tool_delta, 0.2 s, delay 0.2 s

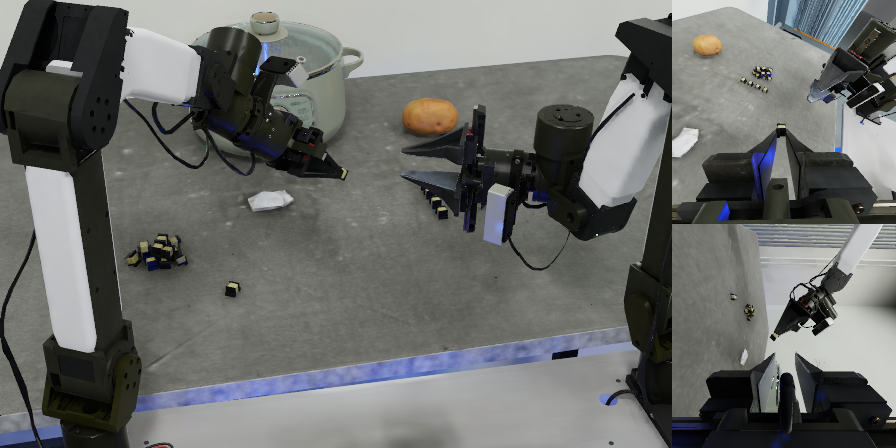R 89 588 1068, -98 -1 21, 1 -100 -1, 27. L -6 602 1074, 72 63 28, 53 -25 -81, 12. Camera 748, 0 53 85, 100 0 0

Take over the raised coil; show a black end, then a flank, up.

R500500500500500500501 L512506498492539520488
